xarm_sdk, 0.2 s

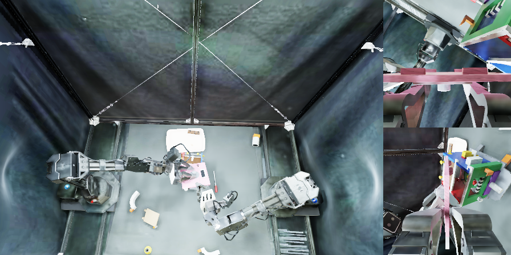R 5 -31 238, 81 32 -50, -50 -9 -86, 6. L 65 -9 217, -1 -96 -29, 86 14 -50, 43. Camera -212 12 1254, 44 -1 -90, 2 -100 2
right.set_servo_cartesian([4.7, -31.3, 237.9, -119.9, 4.8, -71.4])
right.set_gripper_position(75)
left.set_servo_cartesian([65.3, -9.1, 216.6, -120.5, 54.9, 153.7])
left.set_gripper_position(561)

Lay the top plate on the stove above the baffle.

right.set_servo_cartesian([4.5, -31.2, 237.9, -119.9, 4.8, -71.3])
right.set_gripper_position(0)
left.set_servo_cartesian([64.4, -9.0, 219.2, -119.6, 55.2, 154.0])
left.set_gripper_position(572)
